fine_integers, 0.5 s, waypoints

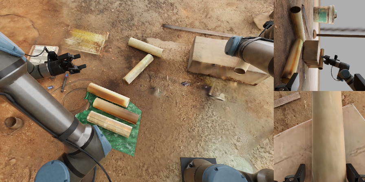R 614 -597 172, 34 -24 -91, -57 -82 0, 68. L 549 311 172, 34 -94 0, 0 0 100, 87. Camera 72 -4 825, 42 2 -91, 2 -100 -2
61431,-59735,17187,28166,-8907,6102,6783,54894,31056,17240,15574,2730,2777,8729

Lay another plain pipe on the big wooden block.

60361,-54081,21845,28183,-9010,5951,6824,54891,31053,17242,15562,2733,2767,8730
